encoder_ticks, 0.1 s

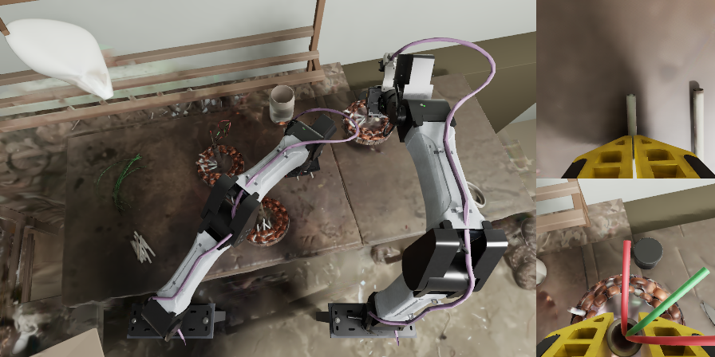R joints -1 103 96 -39 1 0, 497 -263 245, 71 -2 -70, -2 -100 1, 16. L joints -41 150 134 -68 -7 -50, 411 -77 13, 16 3 -99, 17 -99 0, 1. Camera 19 3 867, 39 0 -92, 0 -100 -1
2035,3215,3145,1609,2054,2045,16,1586,3753,3578,1269,1966,1480,1

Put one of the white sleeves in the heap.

2036,3214,3149,1629,2055,2045,0,1584,3744,3628,1199,1964,1472,0
